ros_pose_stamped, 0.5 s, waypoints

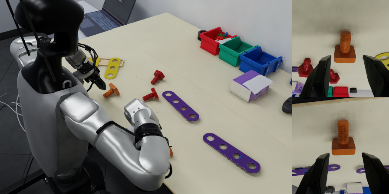R 197 -166 74, 39 -2 -92, 11 99 2, 43. L 219 183 69, 45 -2 -89, 1 100 -2, 43. Camera -188 -595 708, 49 61 -63, 78 -63 0
right_pose: {position: {x: 0.1967, y: -0.1662, z: 0.0740}, orientation: {x: 0.057, y: 0.978, z: -0.001, w: 0.202}}
right_gripper: {position: 0.0434}
left_pose: {position: {x: 0.2186, y: 0.1827, z: 0.0695}, orientation: {x: 0.002, y: 0.973, z: -0.012, w: 0.230}}
left_gripper: {position: 0.0428}

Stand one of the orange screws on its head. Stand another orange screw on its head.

right_pose: {position: {x: 0.2040, y: -0.1707, z: 0.0207}, orientation: {x: 0.053, y: 0.978, z: -0.012, w: 0.201}}
right_gripper: {position: 0.0423}
left_pose: {position: {x: 0.2450, y: 0.1839, z: 0.0215}, orientation: {x: 0.012, y: 0.973, z: -0.005, w: 0.232}}
left_gripper: {position: 0.0424}
